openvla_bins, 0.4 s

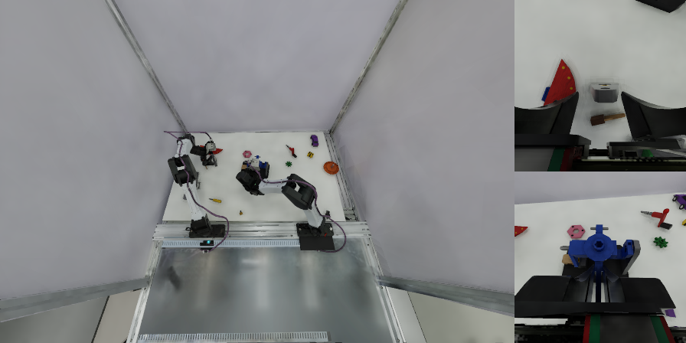R -12 -13 1017, 15 -68 71, 99 12 -9, 16. L -316 -93 1119, 70 18 69, 21 87 -45, 86. Camera 970, -2 -49 -87

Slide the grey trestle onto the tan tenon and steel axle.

128 128 128 128 128 128 0 133 130 132 128 128 129 255
